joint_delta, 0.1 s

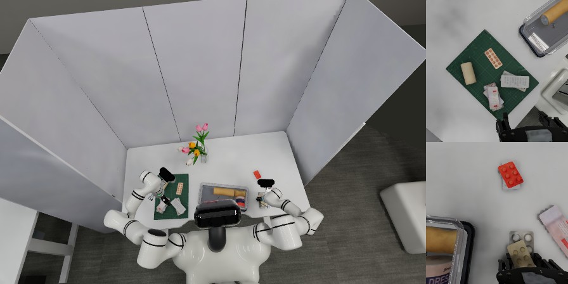R joints 6 93 -128 -83 -150 -55 222, 267 -312 15, 21 -2 -98, -12 -99 0, 46. L joints -31 -84 101 103 120 108 -172, 276 280 217, -1 0 -100, -73 -68 0, 61. Camera -110 15 1469, 50 -3 -86, -11 -99 -2

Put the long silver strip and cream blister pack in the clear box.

R499496501492501494502494
